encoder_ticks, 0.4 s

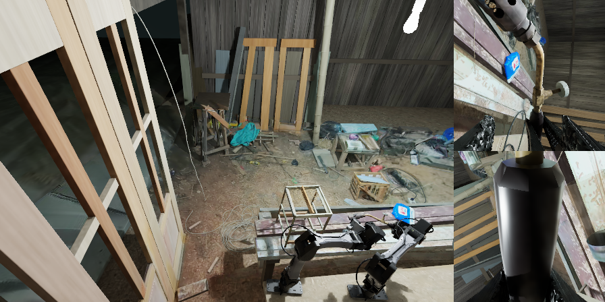R joints -53 60 71 -58 -36 75, 238 -378 294, 80 -8 -60, -53 38 -76, 27. L joints -79 95 88 -17 -43 -102, 202 -218 328, 79 -53 -30, 20 -25 95, 51. Camera -672 513 1453, 80 6 -59, 7 -100 0
1440,2731,2851,1386,1635,2905,27,1144,3132,3048,1859,1555,892,51

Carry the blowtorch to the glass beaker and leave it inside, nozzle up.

1398,2687,2832,1387,1585,2876,0,1172,3171,3090,1893,1585,901,50
